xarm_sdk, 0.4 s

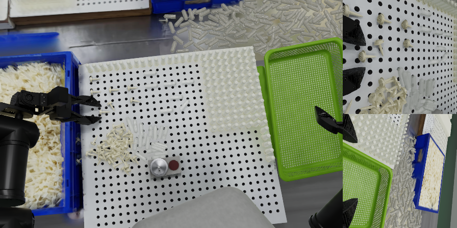R 375 -445 203, 76 30 -58, 36 -93 -1, 92. L 446 251 15, -1 -71 -71, -100 1 0, 38. Camera 188 20 998, 22 -2 -97, -9 -100 0
right.set_servo_cartesian([374.9, -445.0, 203.0, -179.2, -54.4, 20.6])
right.set_gripper_position(850)
left.set_servo_cartesian([445.6, 250.8, 15.1, 179.8, -45.0, -90.7])
left.set_gripper_position(347)

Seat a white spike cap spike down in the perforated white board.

left.set_servo_cartesian([446.3, 249.2, 11.4, 179.3, -44.8, -90.3])
left.set_gripper_position(102)
